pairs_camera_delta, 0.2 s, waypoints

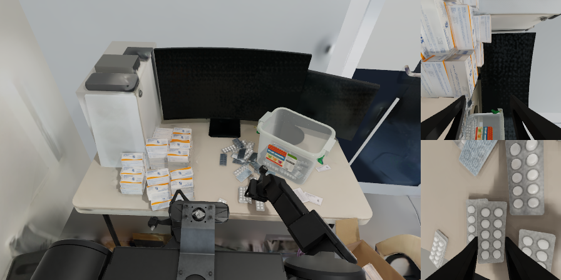R 167 236 1100, -42 44 79, 89 37 27, 33. L -111 205 924, -15 -65 74, 3 -76 -65, 56. Camera 945, 1 -73 -69

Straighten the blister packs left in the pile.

R: position x=+2 y=-9 z=-7 rotation rx=+0.0 ry=-0.1 rz=-0.4 grip=-5 | L: position x=+0 y=+0 z=+0 grip=+1
